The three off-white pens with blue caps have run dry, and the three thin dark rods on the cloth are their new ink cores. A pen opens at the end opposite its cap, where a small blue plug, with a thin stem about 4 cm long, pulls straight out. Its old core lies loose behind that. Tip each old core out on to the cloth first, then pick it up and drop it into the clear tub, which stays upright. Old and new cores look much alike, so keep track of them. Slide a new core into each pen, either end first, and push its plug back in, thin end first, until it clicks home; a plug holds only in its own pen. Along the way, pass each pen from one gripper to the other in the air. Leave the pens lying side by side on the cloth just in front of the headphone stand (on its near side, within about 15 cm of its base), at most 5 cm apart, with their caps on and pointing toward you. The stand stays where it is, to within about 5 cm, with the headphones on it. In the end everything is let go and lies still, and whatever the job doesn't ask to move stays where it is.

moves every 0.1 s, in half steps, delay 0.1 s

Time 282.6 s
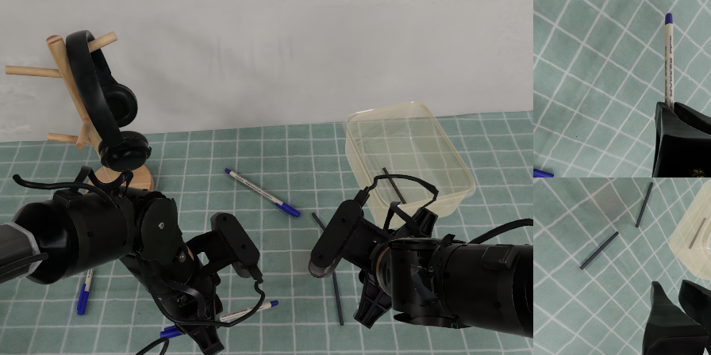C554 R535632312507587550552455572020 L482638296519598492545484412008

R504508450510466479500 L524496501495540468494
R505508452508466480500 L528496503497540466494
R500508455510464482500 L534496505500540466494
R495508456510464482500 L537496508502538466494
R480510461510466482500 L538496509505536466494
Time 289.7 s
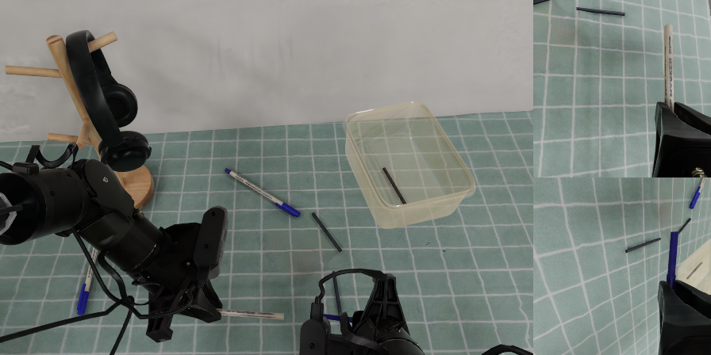C554 R529636295499581558508442581006 L482637299546586480493482402008

R518534510460526506495 L435540535527490529494
R516538510460524509495 L447532532520492534494
R514538508462524513495 L458522529515494537494
R513538510463524517495 L479506519505496541494
R510538513468526522495 L497494514499498541494
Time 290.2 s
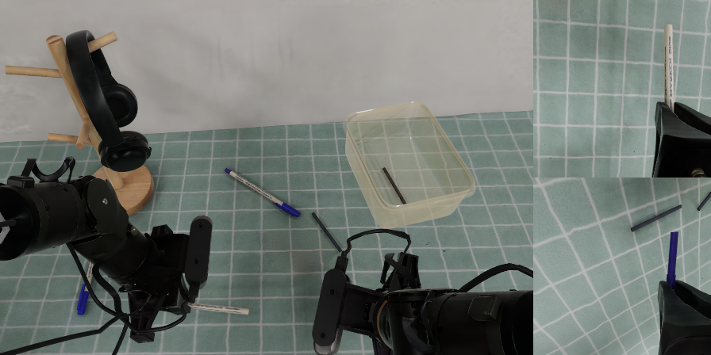C554 R536642299507593536527464589006 L471644304525597495498495400008

R510538518471526524495 L509486511500496542494
R512536520473526527495 L510488501500496542494
R513538524478528531495 L510492498502496544494
R512538525482528530495 L508494500505496541494
R506528520489520523495 L504496501505496530494
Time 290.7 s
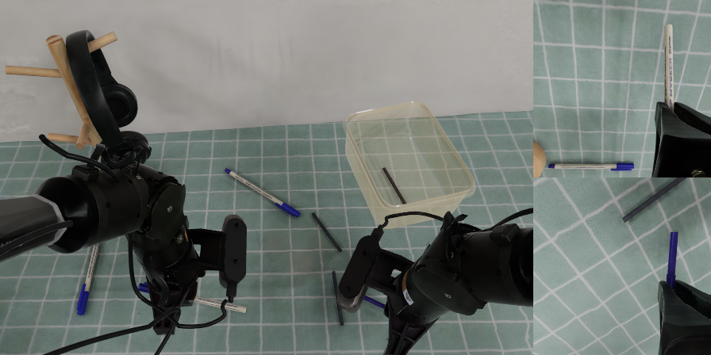C554 R542648302498599515550488586006 L472641305497600498499498400008

R506528514495514517495 L501498501503496517494
R503530511497510511495 L501502501500498508494
R503530511499508510495 L503502503
R503526511500508508495 L503504503
R502518510500504506495 L504504501
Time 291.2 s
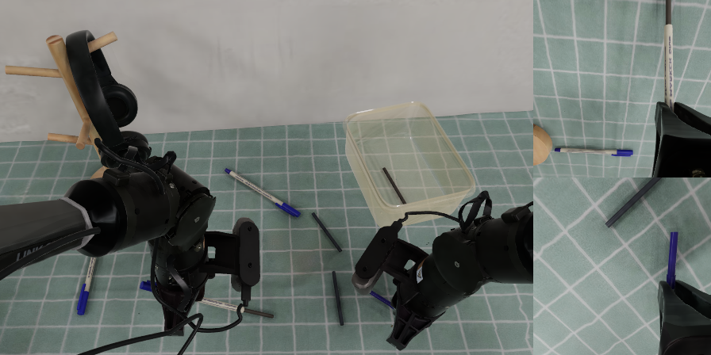C554 R544653305490599511560498580006 L473640305488599500500500400008

R499518507 L503504500
R497520506503502503495 L501504499
R497522509 L500504500
R499524507 L500504500
R499520507 L500504500
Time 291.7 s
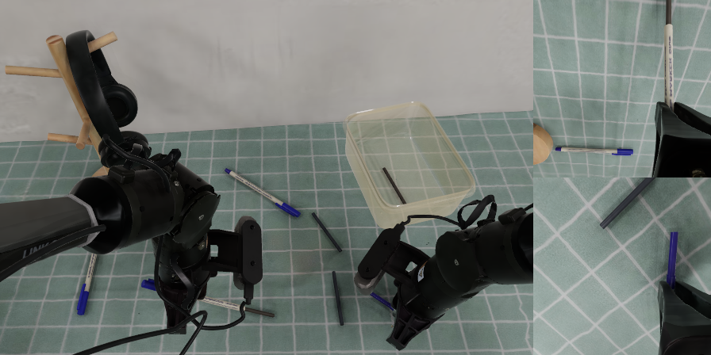C554 R544656305488599511561499579006 L473640305487599499501499400008

R500514506
R500508506
R499506504
R499506504
R499506504501502501515
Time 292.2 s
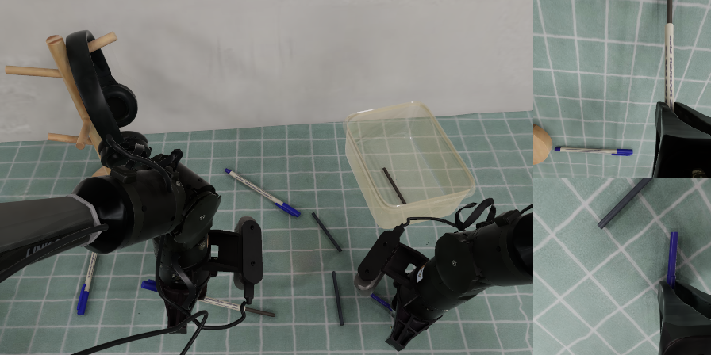C554 R544658306488599511561499579006 L473640305486599499501499400008

R499506504500502500515
R499504501500500500511
hold
hold
hold
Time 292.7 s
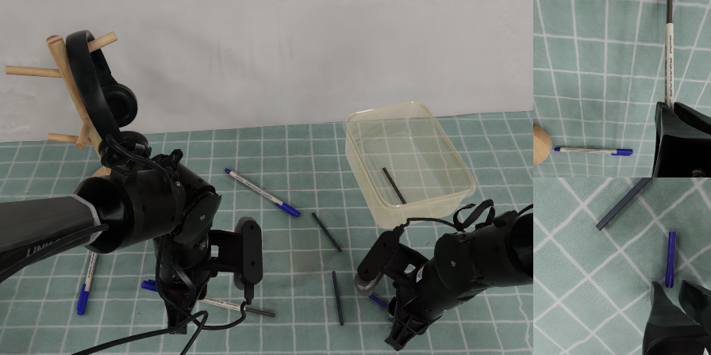C554 R544658306487599511561499579020 L473640305486599499501499400008

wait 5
R494476500503508506500 L482494499
R489452497506514508500 L465488499
R477452495500526508500 L449484498
R469464486492538506500 L442480496500500500494
R464480479486542503500 L442476499
R462482482484544502500 L443472501
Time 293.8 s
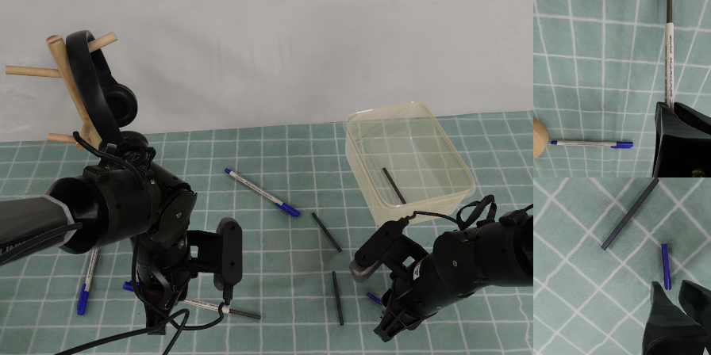C554 R541653306486598514573501568020 L466640305486599498501498400008

R462484485484544499500 L442472502
R464486485484544496500 L442474502
R466490483487546493500 L442478499
R470490482489542492500 L445480499
R480492486493530493500 L458482498
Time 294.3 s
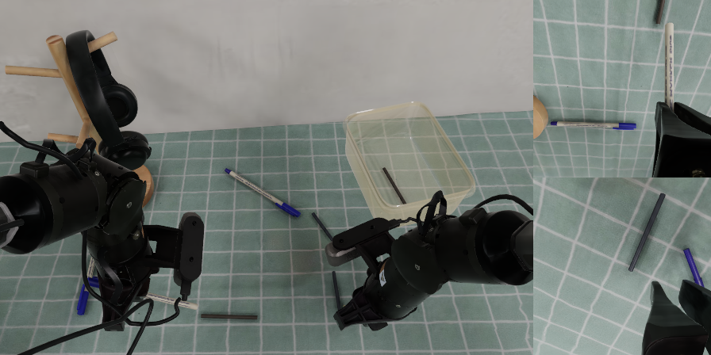C554 R533652305489599509589506544020 L457637305487599498500498400008

R483490489496528493500 L476484499
R482490490497528492500 L487486499
R482490490497530492500 L493488499
R489492492499520493500 L494488500
R493492493499516493500 L494486500
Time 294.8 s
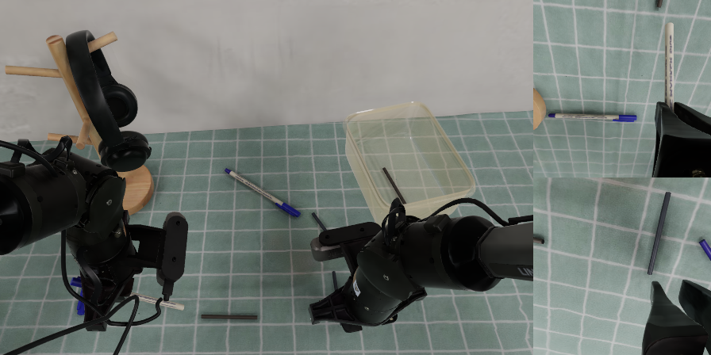C554 R527652303495600508598504521020 L452637305487599498500498400008

R493492493499516493500 L494486500
R491490494501520493500 L494490500
R489490494501520493500 L496494499
R491490494501516493500
R497490497500510494500
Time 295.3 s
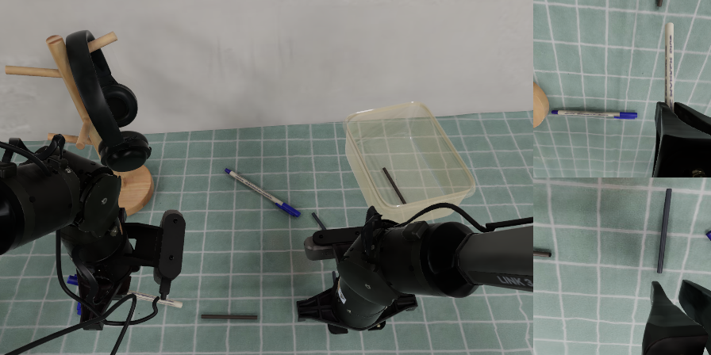C554 R524652302498600508600501509020 L452635305487599499500499400008

R503490497500504494500
R506492497
R507492499
R504492499
R504490499
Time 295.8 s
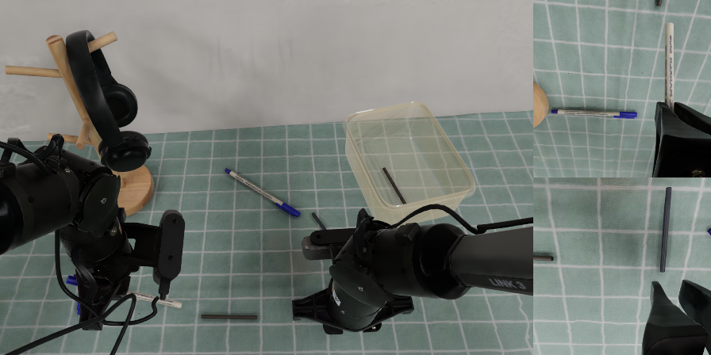C554 R523652302500600508600500506020 L451635305487599499500499400008

R503492500
R501492501
R499492501
R499494501
R499496501
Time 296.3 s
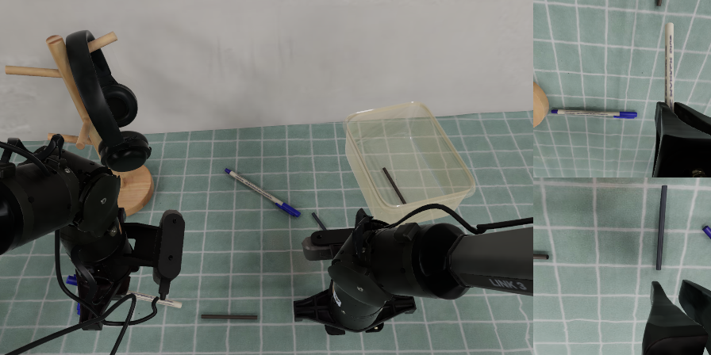C554 R524651302502600508600498506020 L451635305487599499500499400008

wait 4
R500514506
R499524510
R499530513
R499532513
R499528513
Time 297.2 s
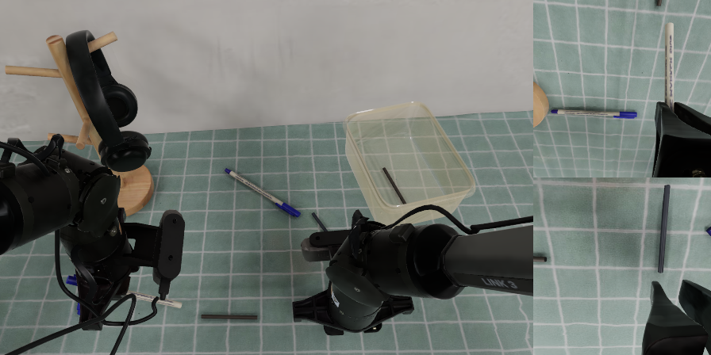C554 R524653302502600507600497506020 L451635305487599499500499400008

R497526511
R499526510
R500526508
R501526507
R500520506
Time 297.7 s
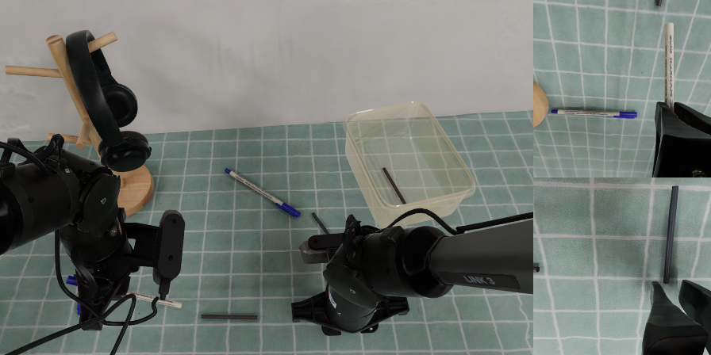C554 R524657303502600507600497506020 L451635305487599499500499400008

R501514504
R501510504
R501510504
R501510504
R501510504
R501506504501500501480
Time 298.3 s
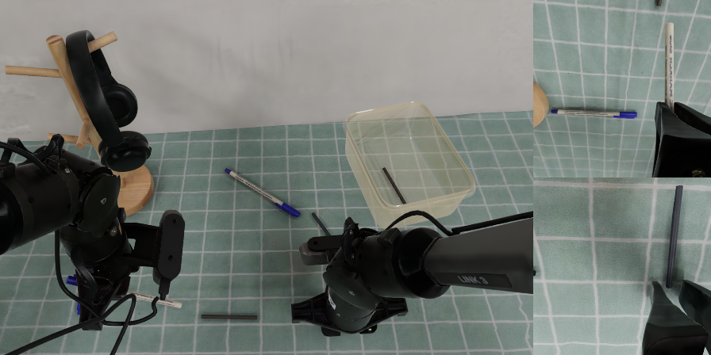C554 R524658303502600507600498506020 L451635305487599499500499400008

R501504501501500501480
R500504500500500500493
R503504497
R503504497
R503504497
R503504497
R503504497
R503502497
R503502497
R503502497
R503502497
R503502497
R503502497
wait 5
R506476494503494500497 L531502494496500484494
R510450490508488500497 L562504488491500472494
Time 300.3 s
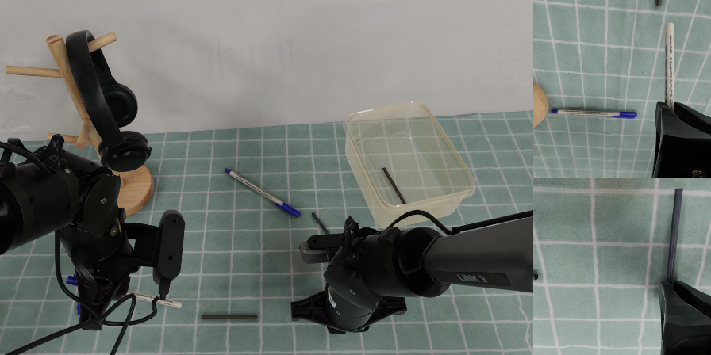C554 R523658304501600508600498506004 L451635305487599499500499400008

R508450491508488500497 L558502489493500473494
R504444493511478494497 L569502492491500469494
R508446489511470489497 L582502491488500463494
R507454490510474490497 L569502495491502469494
R510456490510474487497 L575502495490502468494
